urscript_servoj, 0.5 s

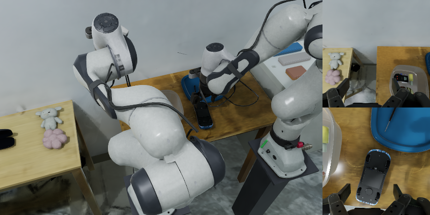R joints 4 -9 40 -160 11 152 27, 288 -57 108, 1 -1 -100, 11 -99 2, 87. L joints 5 -65 6 -162 1 126 7, 354 361 413, 50 0 -87, 2 -100 1, 87. Camera -513 416 1164, 61 -19 -77, -30 -95 0
servoj([0.0612, -0.1606, 0.7005, -2.7955, 0.1970, 2.6535, 0.4721]) # right
rq_move(2) # right
servoj([0.0860, -1.1265, 0.0968, -2.8201, 0.0196, 2.2054, 0.1197]) # left
rq_move(2) # left

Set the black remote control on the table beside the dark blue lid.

servoj([0.0804, -0.0189, 0.7142, -2.5746, 0.0178, 2.5561, 0.1927]) # right
rq_move(74) # right
rq_move(0) # left
